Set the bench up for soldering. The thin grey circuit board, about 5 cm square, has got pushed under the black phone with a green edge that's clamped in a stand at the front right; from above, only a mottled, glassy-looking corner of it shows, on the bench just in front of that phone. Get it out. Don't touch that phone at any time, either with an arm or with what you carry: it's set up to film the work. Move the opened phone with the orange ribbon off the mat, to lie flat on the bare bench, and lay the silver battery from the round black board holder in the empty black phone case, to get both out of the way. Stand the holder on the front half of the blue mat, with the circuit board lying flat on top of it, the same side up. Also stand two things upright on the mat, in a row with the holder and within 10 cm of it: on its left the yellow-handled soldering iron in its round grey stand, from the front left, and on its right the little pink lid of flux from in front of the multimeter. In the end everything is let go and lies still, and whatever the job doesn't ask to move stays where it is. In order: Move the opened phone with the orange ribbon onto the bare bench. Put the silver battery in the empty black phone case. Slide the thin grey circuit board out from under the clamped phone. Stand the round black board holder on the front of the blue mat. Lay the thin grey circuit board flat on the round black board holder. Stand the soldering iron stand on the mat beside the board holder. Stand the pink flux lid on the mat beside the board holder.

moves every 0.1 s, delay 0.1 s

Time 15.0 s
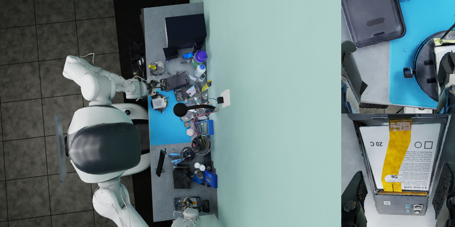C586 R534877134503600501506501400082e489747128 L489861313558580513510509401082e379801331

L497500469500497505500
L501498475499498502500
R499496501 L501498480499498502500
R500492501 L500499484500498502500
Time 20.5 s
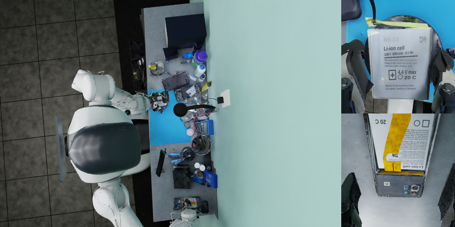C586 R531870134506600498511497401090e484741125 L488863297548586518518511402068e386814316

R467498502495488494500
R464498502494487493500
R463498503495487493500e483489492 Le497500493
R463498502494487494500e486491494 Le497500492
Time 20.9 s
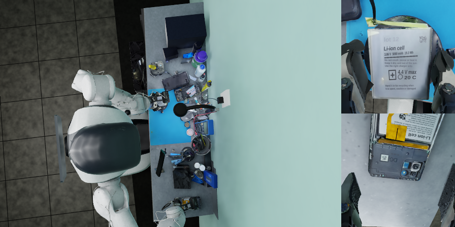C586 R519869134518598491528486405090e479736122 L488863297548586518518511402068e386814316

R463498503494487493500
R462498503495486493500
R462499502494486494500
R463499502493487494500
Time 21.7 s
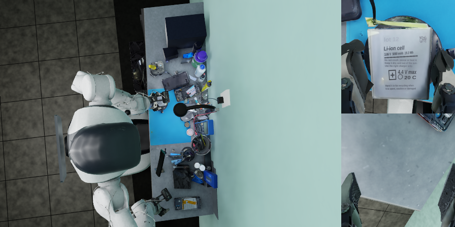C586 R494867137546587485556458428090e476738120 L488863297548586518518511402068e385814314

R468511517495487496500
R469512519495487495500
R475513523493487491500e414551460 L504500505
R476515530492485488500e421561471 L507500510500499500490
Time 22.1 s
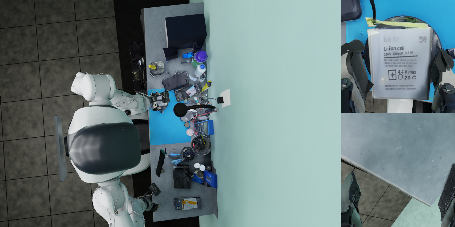C586 R483870142552584489565452441090e468750112 L488863297548586518518510402068e385814312

R477518537491484487511e424568481 L513500517501498500490
R476519541491483486511e424569490 L516501520501497501490e512509495
R478519544490482486506e425567499 L519501524500497500490e515510495
R479518544490482487500e426561507 L520502525500496500490
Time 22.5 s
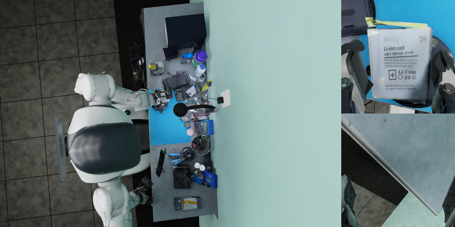C586 R478875152563577493568441457100e447766106 L493863303547586520521511403068e389816312

R480516542490483488500e432552513 L521502529501496500490
R483514537491486490500e443542517 L521503527500496500490
R487512531493489493500 L520504528500496501490
R492510530494489493500 L520505528500496501490
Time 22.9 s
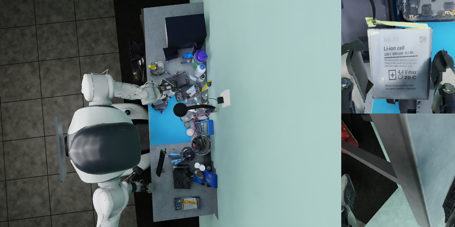C586 R472879167575566500565427479100e427783109 L501864313546586522526511404068e395819313

R496508529494489494500 L519505527501496500490
R498506526495490495500 L516506523
R500504520497493496500 L512505517500498500490
R500503516497494497500 L509504514
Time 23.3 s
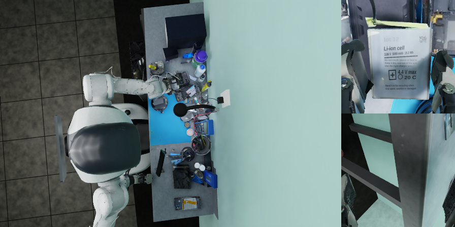C586 R470882179580559507559420496100e417791115 L508866323544587524530511405068e402821315

R500502515497494498500e489507508 L508503511500499500490
R500502512498496498500e490505507 L506503510
R499502508499497498500 L505503508500499501490
R499502507499497499500 L504503506
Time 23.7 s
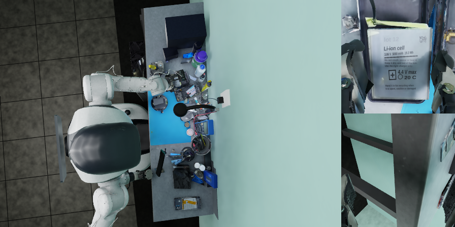C586 R470883185583555512555417504100e414795119 L511867328543587525532511406068e405822316

R499501505 L503502503
R499501505499498500500 L502502503
R499501507499498499500 L502502504500499500490
R499501507499498499500 L503502505
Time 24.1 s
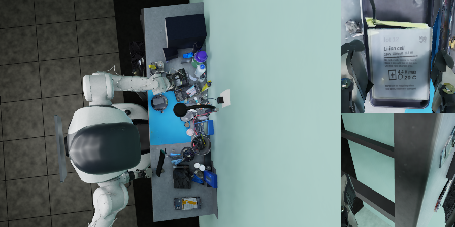C586 R470883187583554513554416507100e413796119 L512868330543587525533511406068e407822317

R499501507499497499500 L503502505e503499506
R500501504 L502502502e502499505
R499501502
L500501498
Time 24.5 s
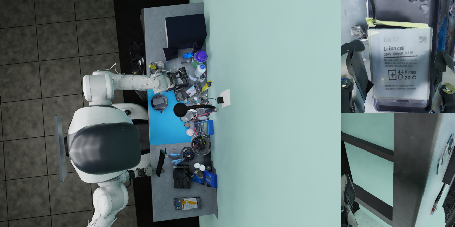C586 R471884189584553515552415509100e413797120 L513868332542587526534511407068e408822318

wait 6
R507502501 L499506500
R515504502 L499511501500500501490
R523506502 L498511500
R526507502 L499508499
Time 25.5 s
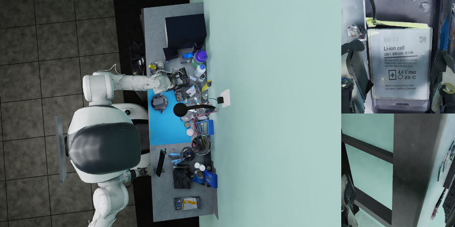C586 R473885190583554516553416509100e414798121 L513871332542587526534512407068e408822318

R519508501 L500505499500500501490
R512508500 L500503499
R505508499 L501501499500500500514
R503507499 L500500499500500500509
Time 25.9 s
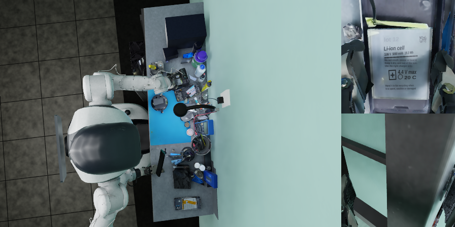C586 R480888191583553515553415509100e415802123 L513873332541587526534512407069e409822317

R501505499 L500500499500500500506
R499505498
R497505495 L499491499e500498508
R494504492 L498482498e501497511
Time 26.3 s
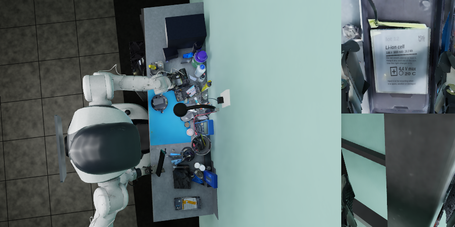C586 R481889191584552516551415508102e415803123 L513872331541588526534512407076e408822318

R493504486 L494480493500502499500
R493504481 L489484486500503499500
R496504474 L481489480500504500488
R498505469 L478491476500505500488
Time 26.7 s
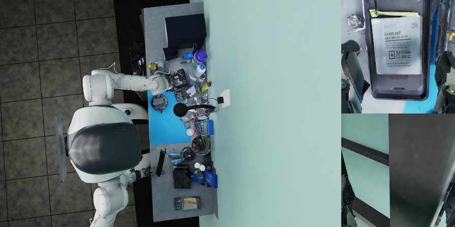C586 R480889187584552516551414508102e416800121 L510865328542587525532512406074e405821320

R500504468 L476494474500505500492
R500504467 L476495473500504500500
R500504467 L477496472499504500500
R500504468e502485491 L478497470499505500500e480491500
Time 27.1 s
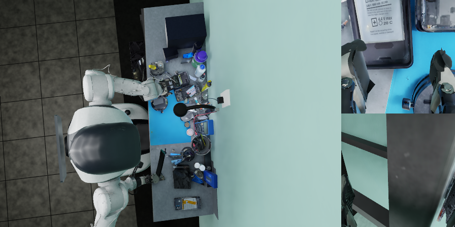C586 R481889176584552516551414508102e419795116 L501863317544587523526512404065e397818319

R500504468e502486492 L479499470500504500491e482492499
R499504466498501502500 L480501469500504500491
R499504466 L482502471499504500495
R499504467 L484502474499503500500
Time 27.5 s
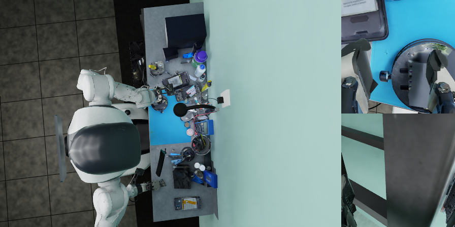C586 R482889165584552516551415508102e422789113 L493862306546587521521512403057e390816317

R500504467 L488502481
R500504467 L491501485499502501500
R499504469e500490496 L495500492
R499504471e497491497 L498500497e496500492
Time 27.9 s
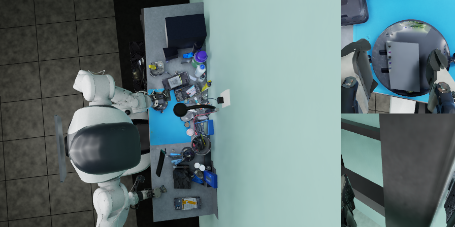C586 R484889154584552517551415508103e426785110 L489863299546587519518512402056e387814316

R498504473 Le496500491
R497504476
R497504480
R497504484
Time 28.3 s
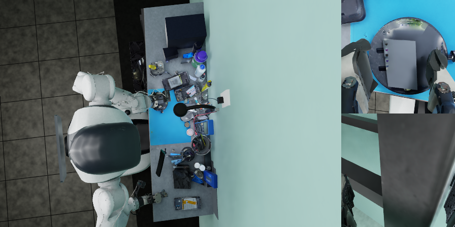C586 R485889147584552517551414508103e426782109 L489863298546587518518511402056e386815314

R497504487e494498500
R497504489e492498501
R495504491 Le497500491
R495504493 Le496500490
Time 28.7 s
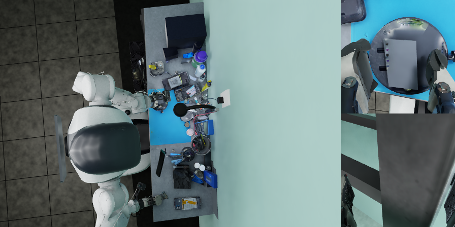C586 R485889144584552517551415509103e425781109 L489863299546587519517512402056e386814313

R496499494
R496495494
R497493497e498491498
R499493500e494494499
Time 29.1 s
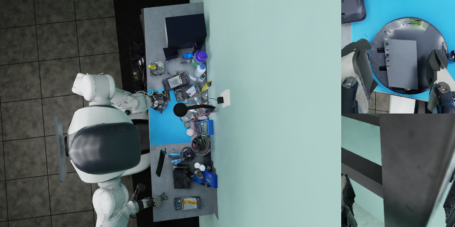C586 R484888142583554515553416509101e426779108 L489863299546587518518511402056e385815311

R499494499
R499494500 Le497500490
R500493499 Le496500489
R500493500
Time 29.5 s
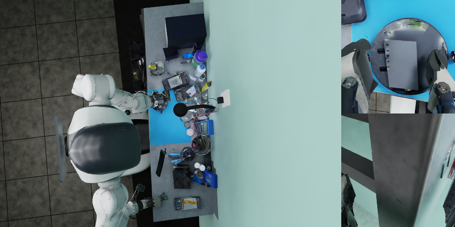C586 R484886142583554515553416509101e425777108 L489863299546587518517512402056e385815310

R500496499e494496500
R501498499e492499501
hold
hold
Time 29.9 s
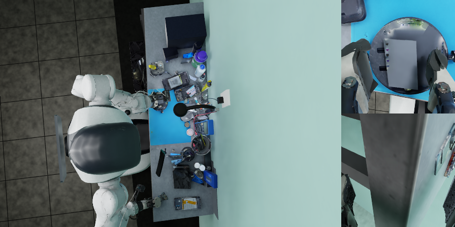C586 R484884142583554515553416509101e425775108 L489863299546587518518511402056e384815309

hold
hold
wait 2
R499499501499499503500 L500505500
R499497501498498506500 L500511500500501500500
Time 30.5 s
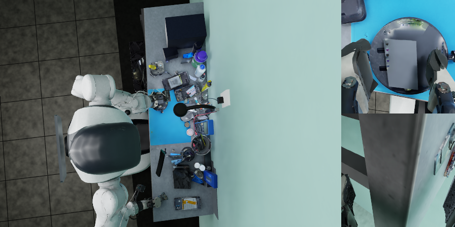C586 R484884142583554515554416510101e427774107 L489863299546587519518511402056e384815309

R500495501496496509500 L498514500
R498495502495494512500 L497512501500502501500
R497493504495492515490 L498509500
R495494506494491517490e609477527 L498507501
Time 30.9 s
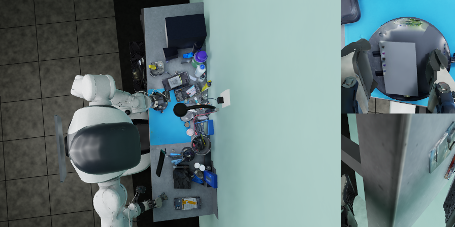C586 R484882141574566514564425516099e447766107 L489867298546587517516511402056e384814309

R493495506493489518494e574473529 L499505500
R498491503493491516500 L499504500
R501490502493492515491 L499503500
R502489502494492515491e524465522 L498503500
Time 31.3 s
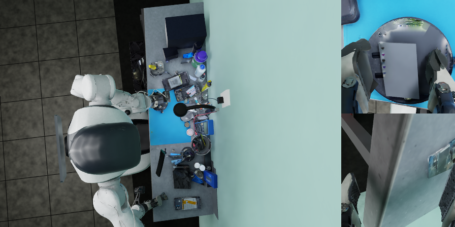C586 R481880143553584515578446531090e478756117 L489868299547587517515511402056e384814309

R502489501494492515495e518465521 L498503500500501501461
R505488501494493514500 L498503500500501501461
R506490502494493514491 L498503501500500501474e498499495
R508490503494493513491 L498502501500500501480e498500494
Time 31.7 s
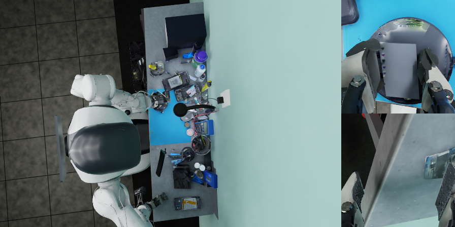C586 R480877143529595511585469543081e487743127 L489868298547587517515511402039e383814309

R515491506494493512494 L498502497500500501480
R520492508495494511500 L498503493500501501480
R524494510496495508500 L498502488500503500490
R523495508497496505500 L498502485499503501490
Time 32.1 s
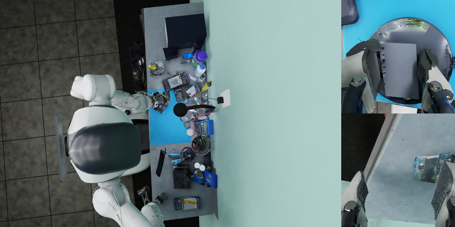C586 R483875145509600504585490552074e493735137 L489868298547586517514512402039e383814307

R518497507498497503500 L498502486499503501490
R514498504499498502489 L498498488499504501490
R510498503499498502489 L498495490499504501490
R508498501499499501493 L499493493499503500490
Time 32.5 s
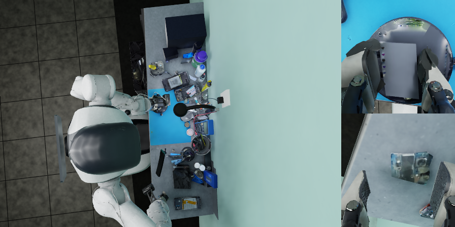C586 R489874148503600502584497555067e495733142 L489868294547587515510512401039e384814307

R508499502 L502491495499503499490
R506499501499499500500 L503491496
R504499500 L503490497500502499490
R503500499 L504490497500503498490
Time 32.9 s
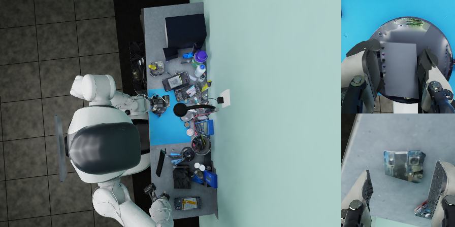C586 R491874149501600501583498556063e495732143 L488866292546588513507511401039e383814308

R502500499 L504490497500503498490e498500495
L503492497e498500493
L503495499
L503496500
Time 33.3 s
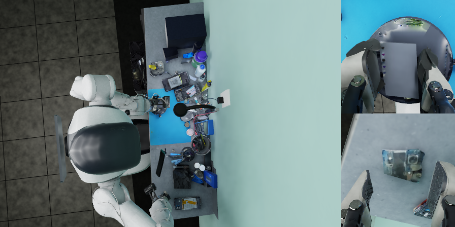C586 R491874149502600501583498556063e495732143 L488865292547588512504512401039e383814307

L503496500
L503496499
L503496499
L502496499
L502498500
L501499500
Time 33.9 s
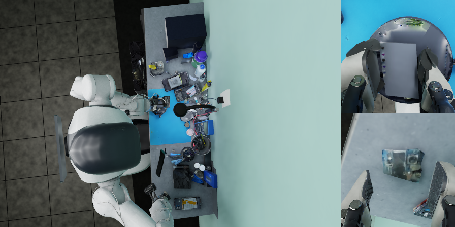C586 R491874149502600501583498556063e495732143 L488864292547587512504511401039e383814307

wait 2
R501505499 L501500496500503500490
R502510499 L501500492500506500490
R501510499 L501500487500511500490
R500508500 L501500483500514500490
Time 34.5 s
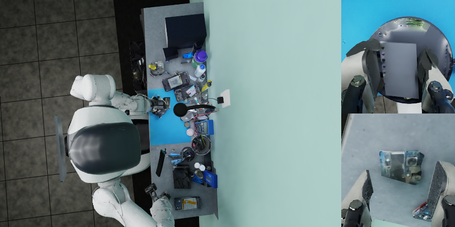C586 R492876148502600501583498556063e496734143 L489864289548587509498511401039e384814308

R500505500500500500487 L502500481500516500490
R500503500501500500487 L502500479500517500490
R500502500501500500493 L502501479500518500490
L501501479500518500490
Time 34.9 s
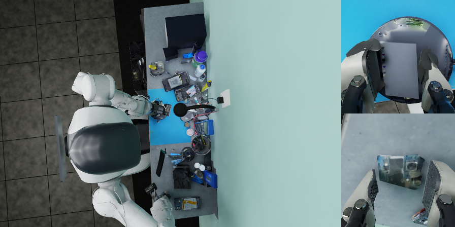C586 R492878148502600501583498556051e497736143 L490864281549587497474511404039e386815314

R499501500500500500488 L502501480501518500490
R499501500500500500488 L502501479500518500490
R498500499500500500492 L501502480500516500490
R497499499500500500495 L501502482501515500490
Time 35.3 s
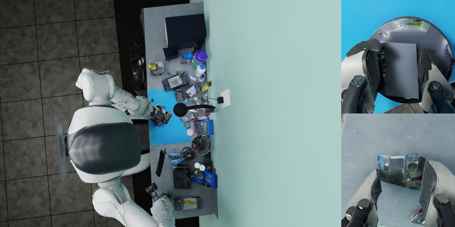C586 R493878148502600501583498556044e497735143 L490864272547587484450511414039e391816319

R498486499500500501495 L501503485500513500490
R500474500500500500495 L501504489500510500490
R503471500500500499505 L500506494501506500490
R502475500 L500507496
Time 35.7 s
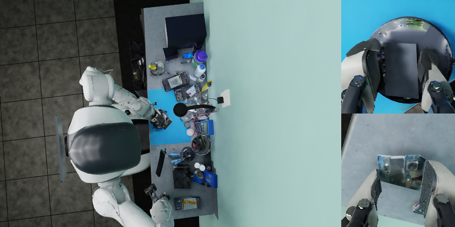C586 R491871148501600501583498556044e495730144 L491865267544587477437512423039e395817321

R502485500 L499506499
R502494500 L499505500
R500498500 L499506500
L499505500
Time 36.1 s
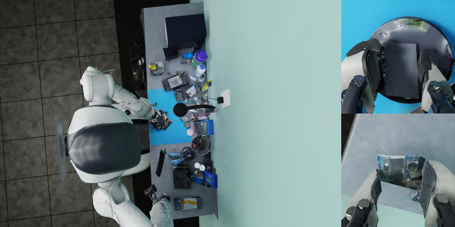C586 R492866148501600501583498556044e492725145 L491866266544587477436512424039e396817321

L499504500
L499503500500501501518
L499502500500501500518
L499502501500500500514
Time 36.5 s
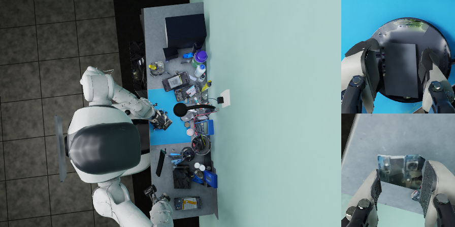C586 R492866148501600501583498556044e492724145 L491867266544587476435512425047e396817321

L498502501
L498502501
L499502500
hold
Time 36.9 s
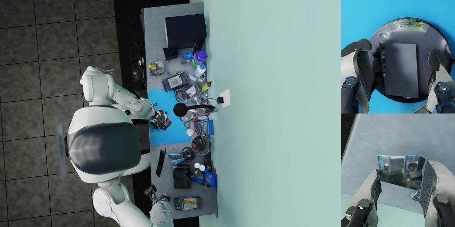C586 R492866148501600501583498556044e492724145 L491867266543587476435512425055e396817322

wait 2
L499495500
L499490500
L501488500
L501491500
L502492500
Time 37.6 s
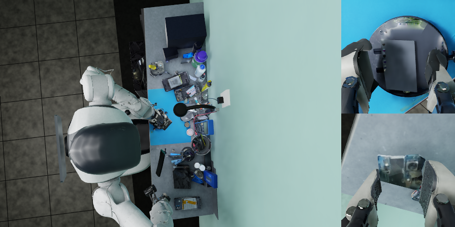C586 R492866148501600501583498556044e492724145 L490865266543587476435511425055e396817322

L501492500
L502491500
L502492499
L502492499
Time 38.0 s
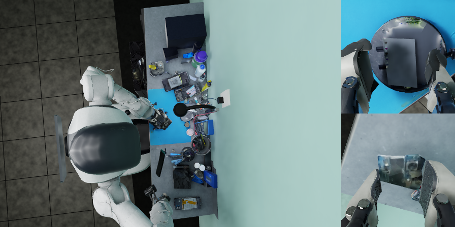C586 R492866148501600501583498556044e492724145 L490862266543587476435511425055e396817322

L501495499
L501497499
L501498500
L501498500
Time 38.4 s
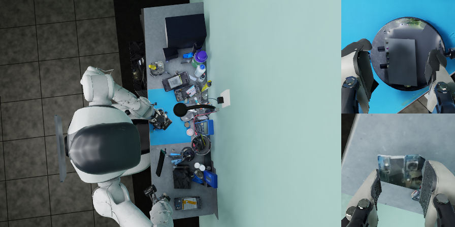C586 R492866148501600501583498556044e492724145 L491861266543587476435512425055e395817322

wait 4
R502497506 L498500506499499497500
R503493511500502500500 L496501512498498495500
R506489518500503500500 L490504521498496493500
R507486522500503500500 L488504526497495490500
R508483527500503499500 L483506530497495489500
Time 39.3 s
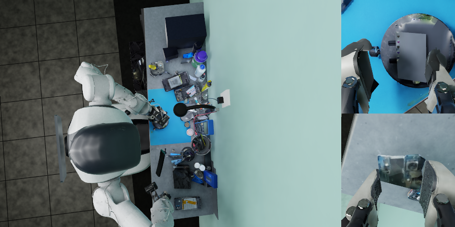C586 R493863153501600501585499553044e491721147 L490860272554581475440515422055e388810327

R508482529500504499500 L482507534497494488500
R508482531500504499500 L480508535497494489500
R508482531500504499500 L479510536497494490500
R507482532500504500500 L480508536497495491500
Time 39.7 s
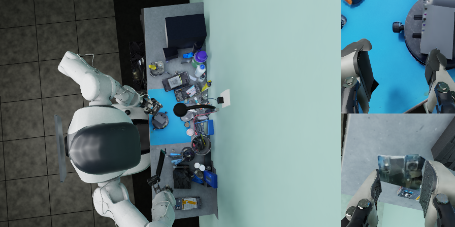C586 R496856165501600501588498547044e488716151 L485860284571566475451521416055e375793334

R507483532500505500500 L480508537498495492500
R506483532501505499500 L482506537498495491500
R505483532501505499500 L482506536498496492500
R504484532500505500500 L483505536498496493500
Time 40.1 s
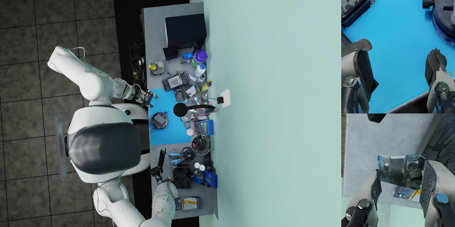C586 R498849177501600501592498539044e486711155 L479861298582553477460523411055e369782336

R504484532500505500500 L484504536499496494500
R503485533500505499500 L484504536499496495500
R503486533500504499500 L485502536499497495500
R502488534500503500500e502499508 L485502536499498496505
